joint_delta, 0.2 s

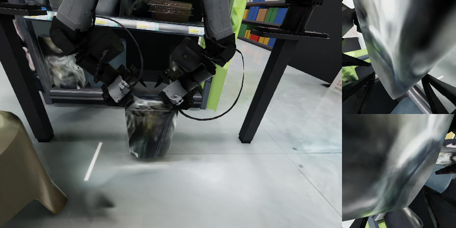R joints 103 161 48 55 31 -59, 10 -48 119, 41 56 -72, 31 66 68, 98. L joints -103 163 41 69 -27 63, 0 68 125, 32 -63 -71, -27 66 -70, 96. Camera -525 4 385, 84 -12 -53, -8 -99 9

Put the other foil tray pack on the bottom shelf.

R513481495511466502501 L494491483513520502501
